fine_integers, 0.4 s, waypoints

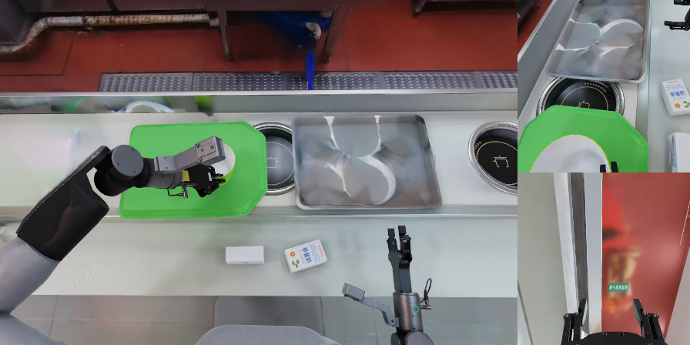R 303 -320 159, 99 -3 13, -13 0 99, 60. L 433 112 230, 23 -58 -78, -97 -20 -14, 6. Camera 140 9 949, 39 1 -92, -2 -100 -2
30317,-32011,15900,11280,10863,12486,6007,43264,11241,22970,20557,-17575,8411,606

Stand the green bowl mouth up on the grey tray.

24625,-38742,13231,11314,11087,12299,7040,44140,-3532,22037,18211,-19786,7007,0
